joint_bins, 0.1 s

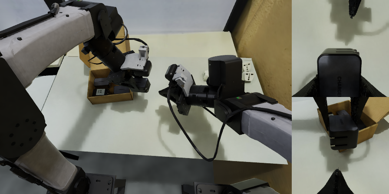R joints 17 77 36 0 -46 -31, 280 -16 142, 29 84 -46, 94 -34 -1, 0. L joints -13 106 88 -72 32 89, 313 68 145, -12 -52 -85, -98 21 1, 40. Camera 38 -1 567, 47 8 -88, 7 -100 -5

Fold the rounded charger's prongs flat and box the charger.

115 116 134 101 131 122 0 135 130 132 131 117 122 74
